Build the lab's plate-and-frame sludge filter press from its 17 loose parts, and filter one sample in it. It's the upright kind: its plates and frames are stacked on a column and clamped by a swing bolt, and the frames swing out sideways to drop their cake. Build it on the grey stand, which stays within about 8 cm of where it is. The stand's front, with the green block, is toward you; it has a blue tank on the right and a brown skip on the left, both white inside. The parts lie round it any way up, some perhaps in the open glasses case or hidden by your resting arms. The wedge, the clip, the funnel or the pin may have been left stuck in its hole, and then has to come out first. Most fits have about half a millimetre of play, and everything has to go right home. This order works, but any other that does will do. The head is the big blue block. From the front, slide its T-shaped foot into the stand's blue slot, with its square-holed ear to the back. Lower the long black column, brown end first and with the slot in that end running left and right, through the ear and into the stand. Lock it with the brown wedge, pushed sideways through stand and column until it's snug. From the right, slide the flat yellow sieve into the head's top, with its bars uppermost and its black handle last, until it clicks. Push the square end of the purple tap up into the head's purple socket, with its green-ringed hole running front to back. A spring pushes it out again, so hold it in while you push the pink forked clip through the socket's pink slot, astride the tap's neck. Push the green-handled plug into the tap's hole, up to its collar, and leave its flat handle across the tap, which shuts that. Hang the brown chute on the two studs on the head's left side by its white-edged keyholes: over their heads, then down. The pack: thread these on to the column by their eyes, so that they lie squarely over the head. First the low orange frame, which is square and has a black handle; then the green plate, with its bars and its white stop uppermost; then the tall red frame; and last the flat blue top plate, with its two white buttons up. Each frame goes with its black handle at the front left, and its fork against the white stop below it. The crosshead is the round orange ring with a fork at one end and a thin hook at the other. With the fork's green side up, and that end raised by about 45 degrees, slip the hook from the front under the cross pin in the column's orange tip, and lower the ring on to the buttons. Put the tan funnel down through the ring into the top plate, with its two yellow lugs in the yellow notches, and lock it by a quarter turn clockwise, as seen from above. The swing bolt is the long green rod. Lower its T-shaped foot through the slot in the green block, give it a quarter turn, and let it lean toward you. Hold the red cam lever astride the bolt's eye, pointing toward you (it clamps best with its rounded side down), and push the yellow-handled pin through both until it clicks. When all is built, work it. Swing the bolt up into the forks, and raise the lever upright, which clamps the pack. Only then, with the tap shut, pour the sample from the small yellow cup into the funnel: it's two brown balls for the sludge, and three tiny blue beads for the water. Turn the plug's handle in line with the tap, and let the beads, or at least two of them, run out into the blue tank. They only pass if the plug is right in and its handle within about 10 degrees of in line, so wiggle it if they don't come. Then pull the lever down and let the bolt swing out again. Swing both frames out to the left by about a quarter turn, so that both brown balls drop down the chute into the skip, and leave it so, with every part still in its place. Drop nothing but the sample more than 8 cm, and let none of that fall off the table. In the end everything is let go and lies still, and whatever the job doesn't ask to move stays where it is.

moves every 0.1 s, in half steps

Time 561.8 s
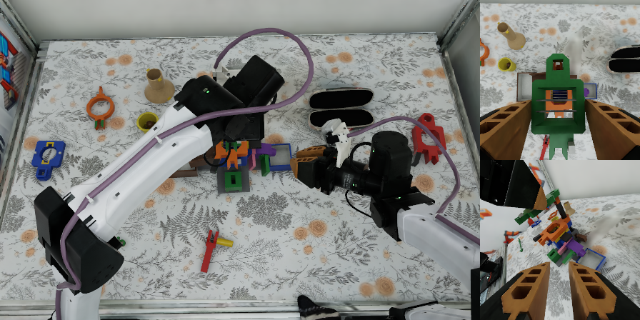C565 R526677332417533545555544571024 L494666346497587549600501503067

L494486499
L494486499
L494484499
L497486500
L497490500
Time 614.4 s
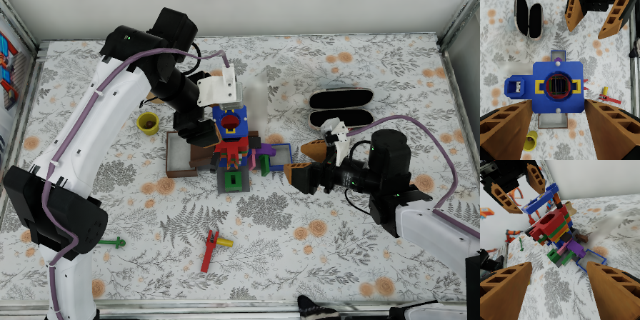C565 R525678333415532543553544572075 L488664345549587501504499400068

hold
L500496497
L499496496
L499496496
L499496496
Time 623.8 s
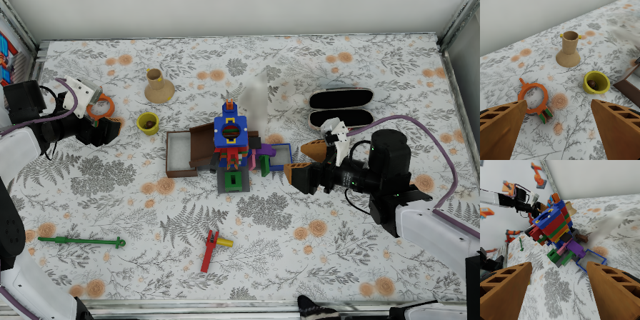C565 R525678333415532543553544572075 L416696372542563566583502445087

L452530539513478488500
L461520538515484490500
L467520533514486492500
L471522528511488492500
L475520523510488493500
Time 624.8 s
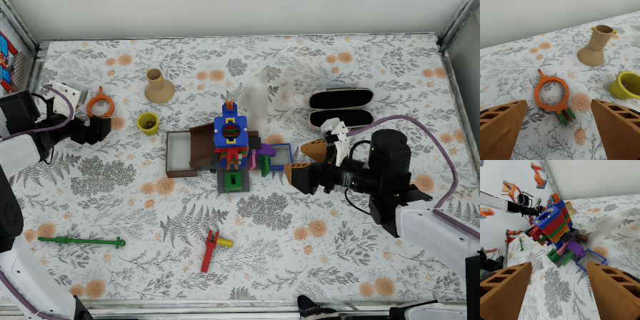C565 R525678333415532543553544572075 L408702377536557573590499456087

L484512516508494497500
L489506515508496497500
L490508514506496498500
L491510511506496498500
L491510511506496498500
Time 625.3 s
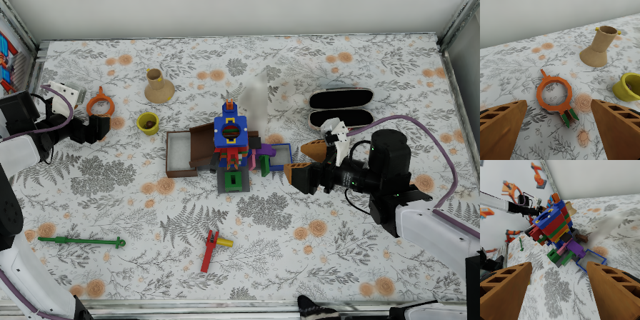C565 R525678333415532543553544572075 L407703378535556575591499458087

L493508510506498498500
L495504506
L498498504
L501496502
hold
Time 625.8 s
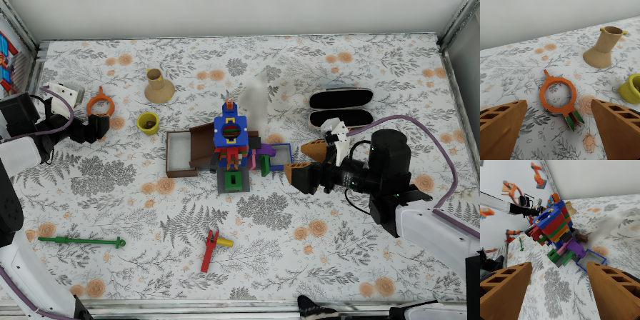C565 R525678333415532543553544572075 L405703379535554577591500459087

hold
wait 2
L504508512
L509516526501498502500
L509514526
L504506534
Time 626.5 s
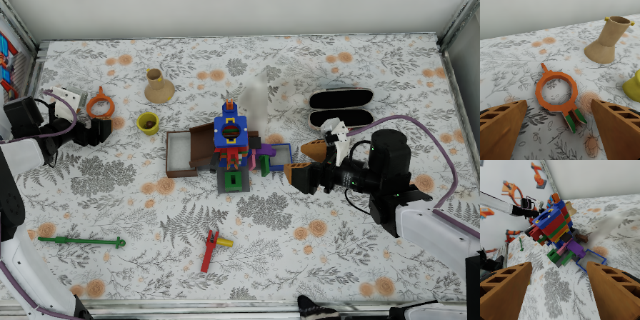C565 R525678333415532543553544572075 L406708379535555575591497459087

L506492543508498504500
L504484544509498506500
L505488541507498507500
L502490538506496505500
L502492538505496507500
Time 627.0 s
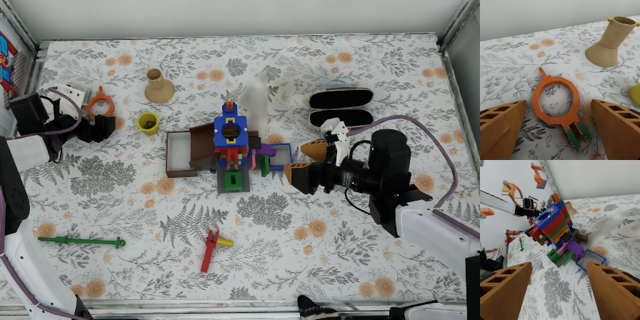C565 R525678333415532543553544572075 L408709383537554576591497459087

L500492534505496507500
L500492534505496507500
L500492534505496507500
L500492534506496508500
L499490530506496508500
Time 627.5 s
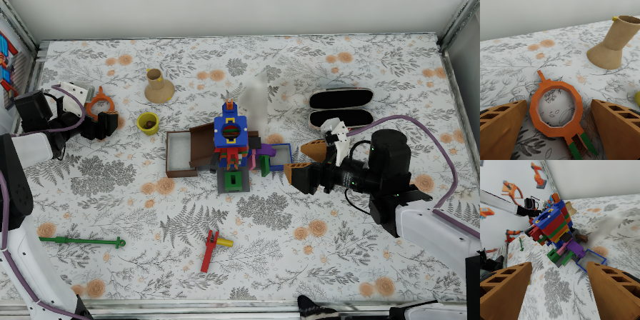C565 R525678333415532543553544572075 L409710385537554576591497458087

L497490524505496507500
L496490522503494508500
L496490522503494508500
L496490522503496508500
L496490518503496505500
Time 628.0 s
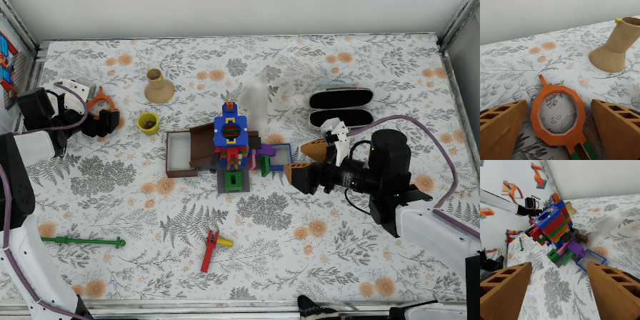C565 R525678333415532543553544572075 L409710387535553577591499459087

L495494511
L497498502
hold
hold
hold
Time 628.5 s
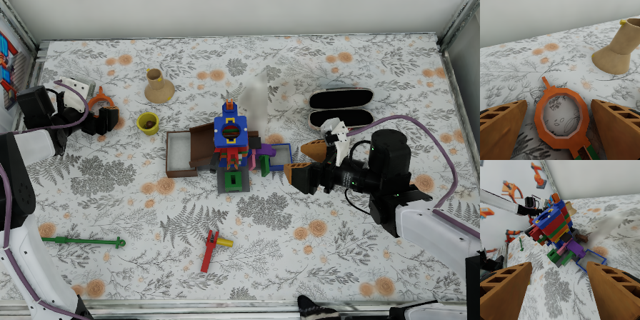C565 R525678333415532543553544572075 L408709388533554578592500460087

hold
L504500499
L507502500
L506502498
L505504497
L502504496
L499506496
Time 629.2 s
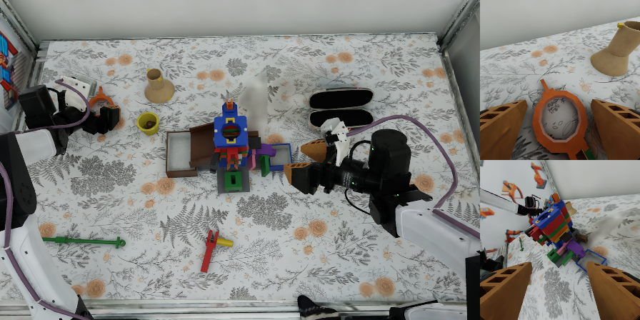C565 R525678333415532543553544572075 L409709389534553578592501460087

L501506494498500501469
L501506494498500501469
L501506494498502501483
L501506494497502500488
L501506494498502501488
L501506494497500500488
L501494494
L501484494
L499464496
L501446494
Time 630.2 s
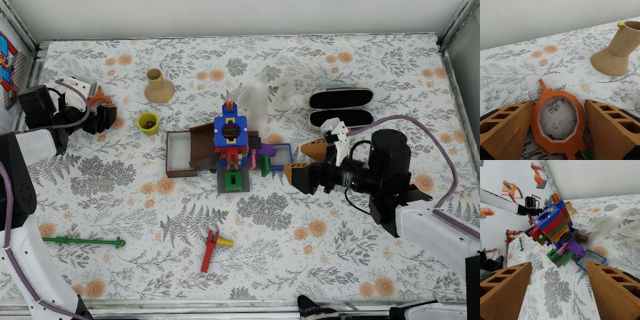C565 R525678333415532543553544572075 L409709388534553578592501460068

L501428494
L499408496
L497412502
L496418508508500501490
L496434508510500503490
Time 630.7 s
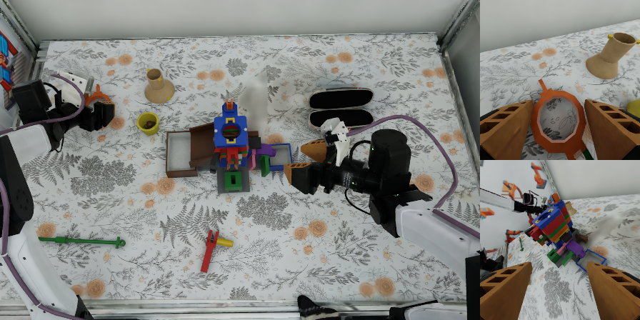C565 R525678333415532543553544572075 L409704387534555576592498460068

L497444507507500503490
L497446507507500503490
L497446507507500503490
L496446508510500503490
L497458510508502501490
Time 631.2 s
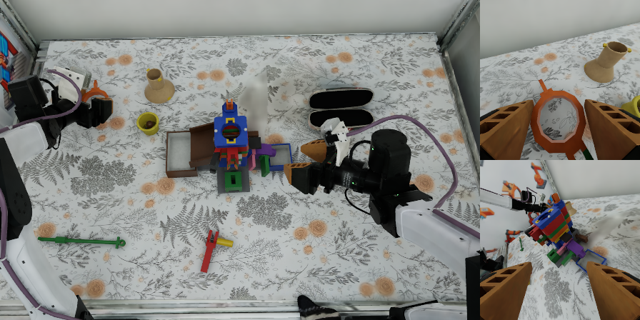C565 R525678333415532543553544572075 L409700387534555577592499460068

L496478505
hold
L499510496
L502510496
L503508498
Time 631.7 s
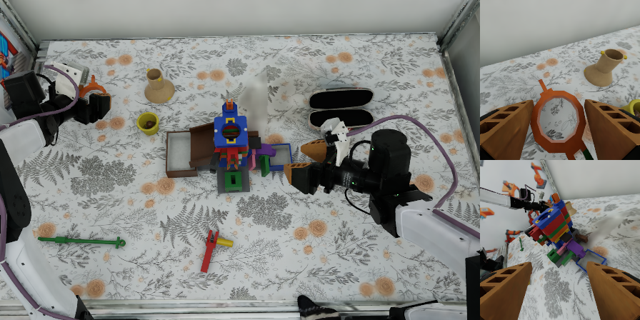C565 R525678333415532543553544572075 L409696388534553578592501460068

L502508499
L502508499
L503508498
L504506499
L503506498
L502506499
L502508499
L502508499
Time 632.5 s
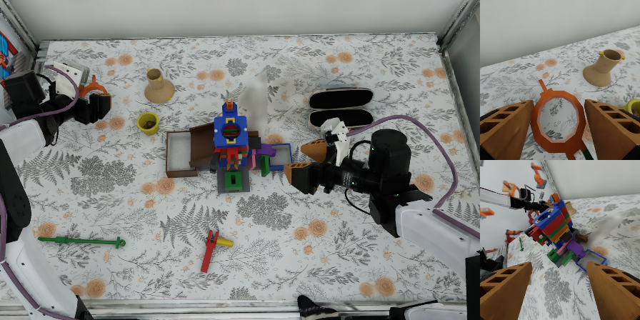C565 R525678333415532543553544572075 L409696388535553578591500459068

L502508499
L532476482490500500490
L562444466483500500490
L592418449477500499490
L610392441476498500490
L597408440476496500490
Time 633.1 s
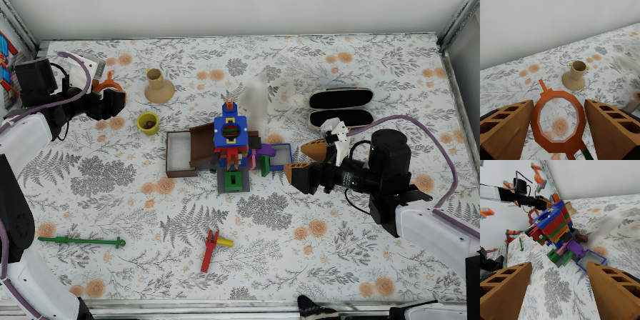C565 R525678333415532543553544572075 L422687384539558572589497455068

L574442442470490499490
L554464449468488500490
L531476461474486501490
L538462460478488503490
L545450460481488504490
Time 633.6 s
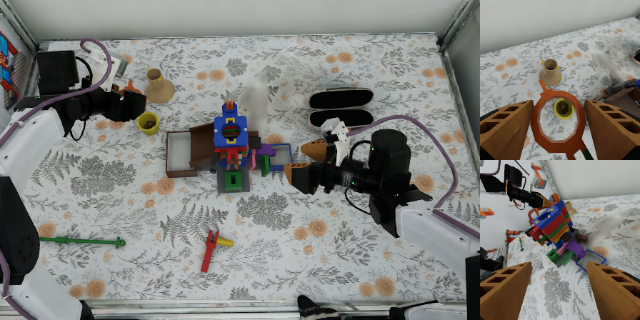C565 R525678333415532543553544572075 L438680374541569560588488455068

L557438459482490503490
L544444466487490502490
L542448463485490503490
L543454460482488503490
L553450454481490504490
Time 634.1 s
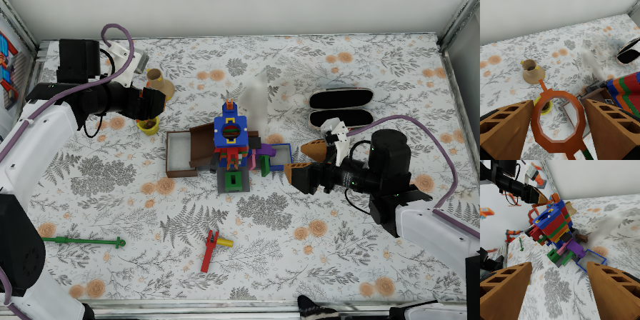C565 R525678333415532543553544572075 L451674369542574553588483455068

L544454461485490503490
L543452460485490503490
L542454455483488504490
L554452452481488504490
L543458460483490504490
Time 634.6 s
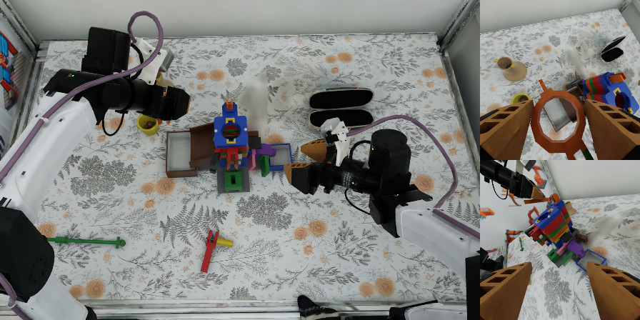C565 R525678333415532543553544572075 L465667362543578545587478455068

L541464458482490506490
L540474457479488505490
L552480453475488506490
L544494459477490506490
L544506461476490507490
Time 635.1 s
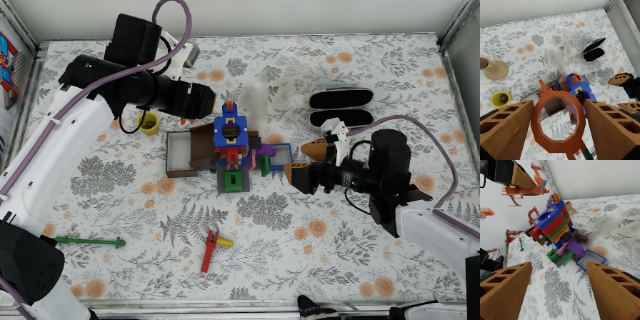C565 R525678333415532543553544572075 L477658356545580539586473456068

L543516460473490510490
L553512457471490511490
L557512457473492510490
L545516460475490510490
L530520466478488511490
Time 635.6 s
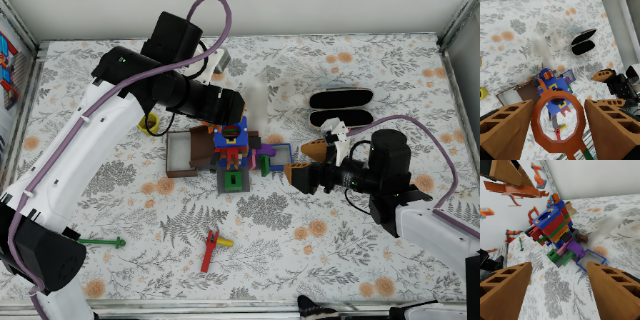C565 R525678333415532543553544572075 L491657348546584528585467459068

L511522477481488511490
L508522484485488510490
L506524488487490509490
L509524489488492511490
L510524490490494510490
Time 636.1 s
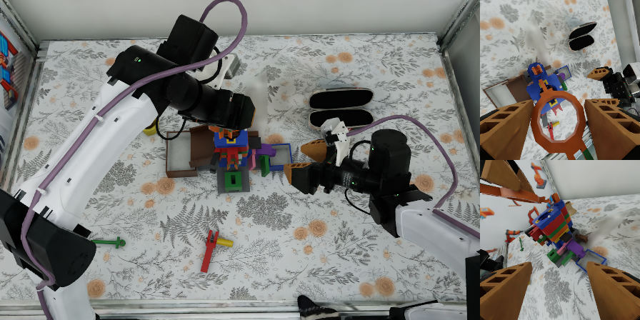C565 R525678333415532543553544572075 L495658345545586523586465462068

L507520493493494510490
L500518500493492510490
L496516508494492509490
L493516515494494509490
L490518510494494509490
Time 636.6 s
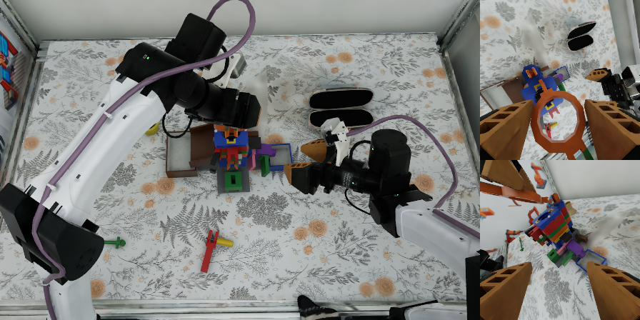C565 R525678333415532543553544572075 L497659346545587522586464463068

L487518507494494509490
L488518501494494509490
L488516501494494509490
L488514501496494508490
L488514501496494508490
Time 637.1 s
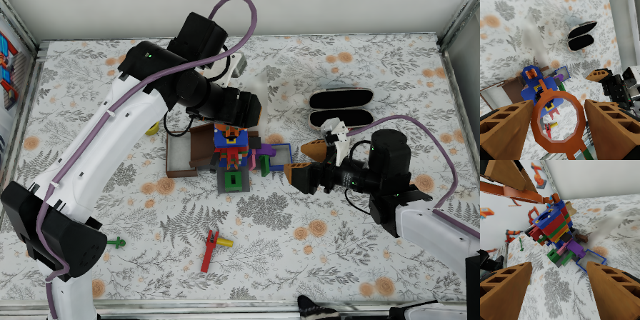C565 R525678333415532543553544572075 L497659346545587521586465464068

L490514500496494508490
L491512501497496507490
L492508503499496506490
L494502502
hold
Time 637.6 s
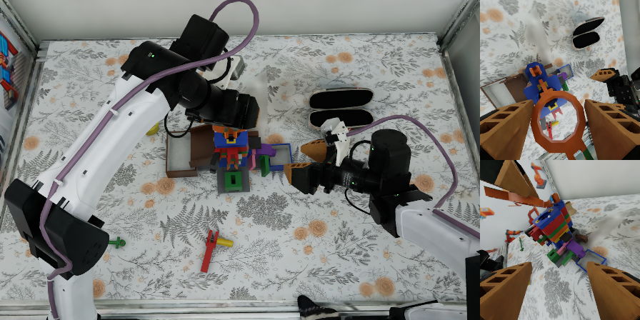C565 R525678333415532543553544572075 L496661346541589520588467466068

hold
hold
L502496499
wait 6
L500496503
L499494506
L500494507
L500494507
L499502506
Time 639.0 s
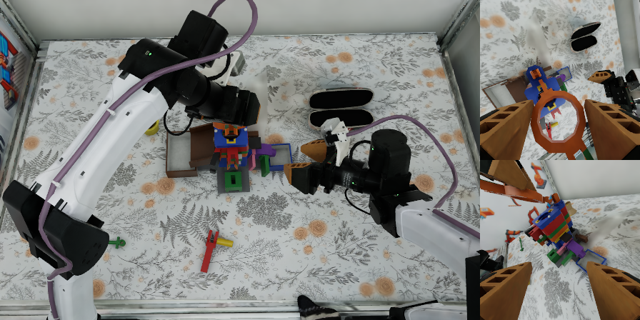C565 R525678333415532543553544572075 L496659347542588522588466466068

L499510506
L498516504
L498518504
L497518502
L498516504
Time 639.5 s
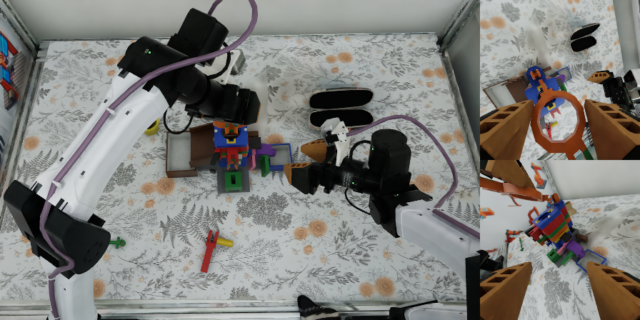C565 R525678333415532543553544572075 L496658347542588522588466466068

L498516504
L498514504
L497510502
L496504501
L498498501
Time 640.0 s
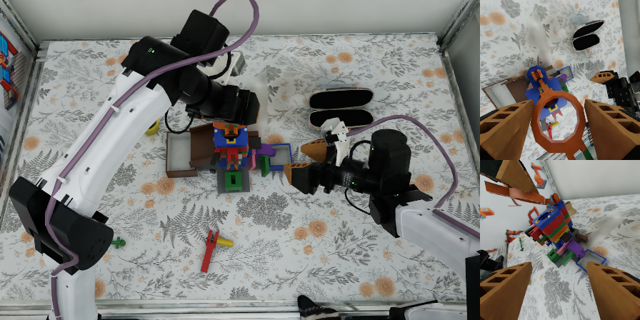C565 R525678333415532543553544572075 L496660348541589520588467467068

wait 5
L498500501
hold
L500502503
L498502504
L499500506
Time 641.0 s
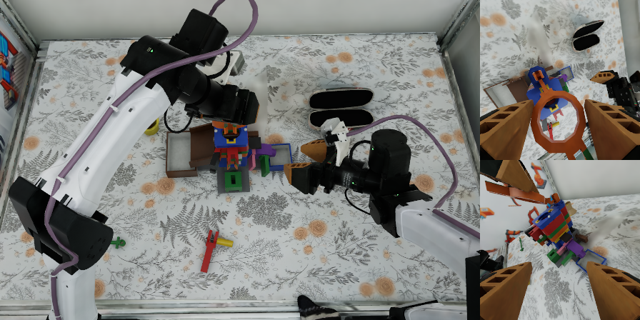C565 R525678333415532543553544572075 L496660348541589521588467466068

L500502507
L500502507502500499490
L501502509
L501502512
L501502512
L501504509
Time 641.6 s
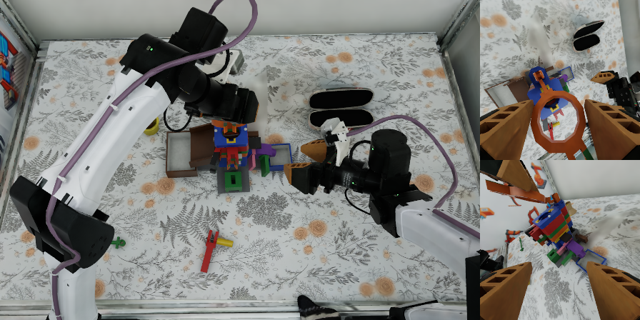C565 R525678333415532543553544572075 L496660348541589521588467466068

L501502509
L501502509
L501502509
L501502509
L503502508
L503502508
L505500507
L503500505
L503500505
L503498505
L503498505
L503498505
L503498505
L503498505
L503498505
L503498505
L502500503
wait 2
L498500497
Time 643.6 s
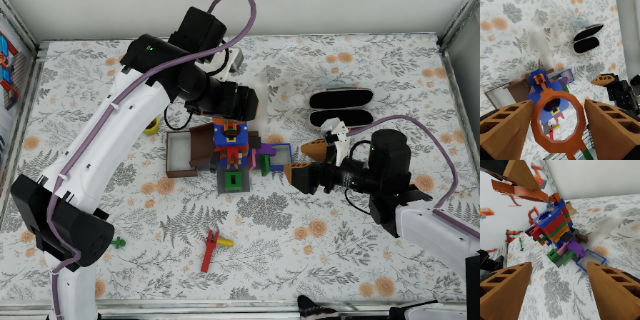C565 R525678333415532543553544572075 L496661350542588522588467466068

L498500494
L498498494
L498498494
L499500496
L499500496
L499500496
L498502497
L499502498
L498502501
L498502504
L499502506
L499500506
L498500504
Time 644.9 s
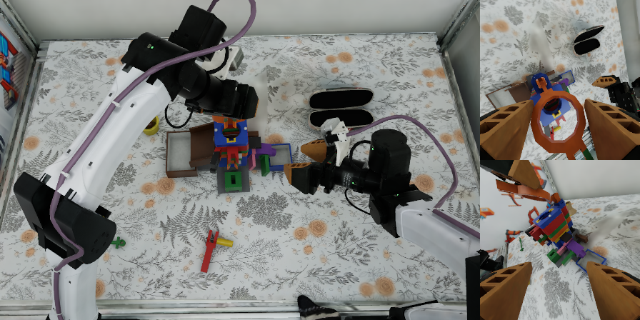C565 R525678333415532543553544572075 L496661352542588523588467466068

hold
L499500498
hold
hold
hold
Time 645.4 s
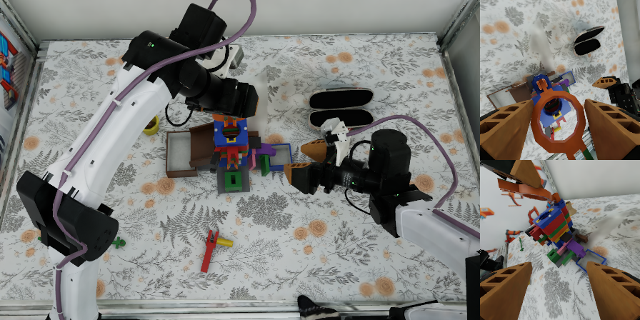C565 R525678333415532543553544572075 L496661352541588522588467466068

hold
hold
hold
hold
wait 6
L499500498510500500490
